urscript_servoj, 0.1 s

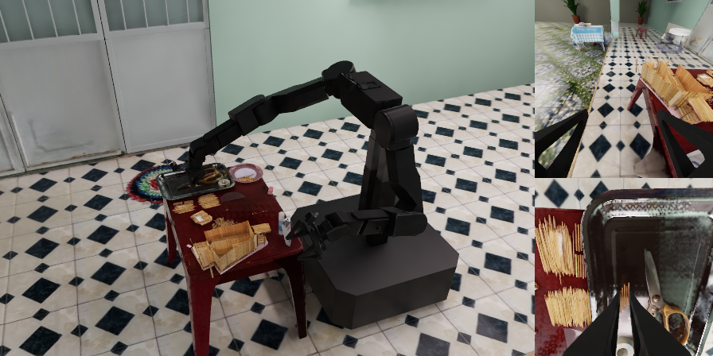R joints -64 21 76 -35 -75 -12 60, 640 -271 39, 22 -2 -98, 3 -100 2, 13. L joints -6 -17 14 110 23 -7 -39, 422 334 129, 93 -2 -36, -1 -100 3, 99. Camera 910 1424 1223, -28 -78 -56, -94 34 0
servoj([-1.1218, 0.3666, 1.3232, -0.6059, -1.3087, -0.2061, 1.0532]) # right
rq_move(221) # right
servoj([-0.1077, -0.2962, 0.2491, 1.9182, 0.3932, -0.1282, -0.6729]) # left
rq_move(2) # left

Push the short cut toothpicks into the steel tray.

servoj([-1.1185, 0.3563, 1.3113, -0.5820, -1.3169, -0.2045, 1.0353]) # right
rq_move(231) # right
